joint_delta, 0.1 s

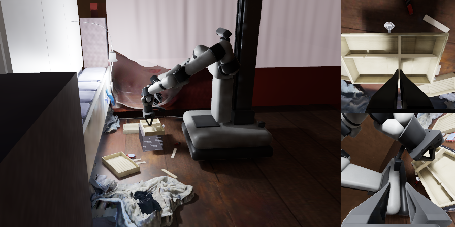R joints -19 59 -26 -92 40 40 -95, 359 -195 252, -28 93 -22, 55 -3 -84, 36. L joints -60 -7 -84 -45 -31 -32 -58, 431 -90 152, -7 -1 -100, -12 99 0, 3. Camera 514 1790 913, -11 -93 -34, -99 12 0

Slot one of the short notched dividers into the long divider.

R500500500500500500500501 L502503498498497506509498
